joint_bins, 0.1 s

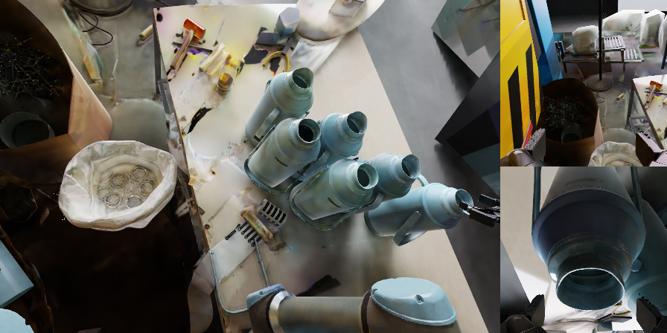R joints 9 -71 66 -86 -52 -89, 400 -880 950, 61 10 -79, -17 99 0, 87. L joints -69 -110 33 43 -84 12, 265 240 1274, 81 20 -55, 17 -98 -10, 87. Camera 296 1 1579, 30 -29 -91, -8 -96 27

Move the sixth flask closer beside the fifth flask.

128 128 131 125 128 128 255 128 128 128 128 128 128 254
